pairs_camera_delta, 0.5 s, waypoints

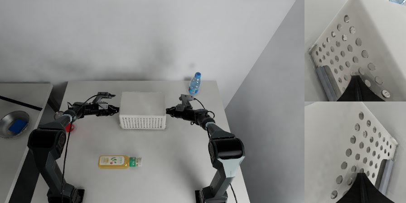R 86 53 1006, -64 -7 76, 76 6 65, 0. L -187 46 1005, 69 -1 72, 72 4 -69, 0. Camera 959, 2 -56 -83

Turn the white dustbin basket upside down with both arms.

R: position x=-25 y=+17 z=-14 rotation rx=-1.7 ry=-5.0 rz=-2.9 | L: position x=+23 y=+23 z=-13 rotation rx=-4.0 ry=+6.0 rz=+0.8
